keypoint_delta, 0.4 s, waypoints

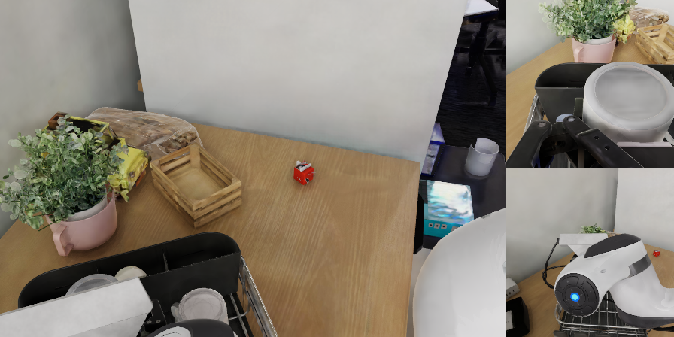R -185 548 387, -30 44 85, 94 -1 33, 73. Camera 736, 0 64 76, 100 0 0

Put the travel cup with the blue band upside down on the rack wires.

R500511501537500513459502486
